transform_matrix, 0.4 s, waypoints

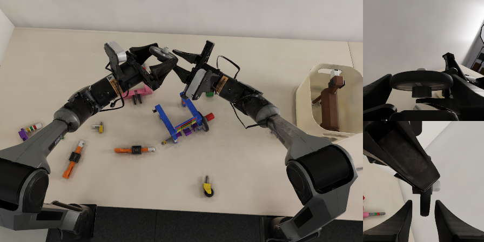R 405 39 296, 48 88 4, 62 -37 69, 29. L 399 70 317, 64 -77 2, -73 -60 32, 79. Camera -3 0 878, 37 2 -93, 6 -100 0
right matrix: -0.615 0.624 0.481 0.405 0.306 -0.373 0.876 0.039 0.726 0.686 0.039 0.296; gripper: 0.029
left matrix: 0.233 -0.734 0.638 0.399 0.217 -0.601 -0.769 0.070 0.948 0.318 0.020 0.317; gripper: 0.079

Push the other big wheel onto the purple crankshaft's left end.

right matrix: -0.606 0.625 0.492 0.406 0.305 -0.389 0.869 0.040 0.735 0.677 0.045 0.296; gripper: 0.000
left matrix: 0.235 -0.733 0.638 0.399 0.217 -0.601 -0.769 0.070 0.948 0.319 0.018 0.316; gripper: 0.039
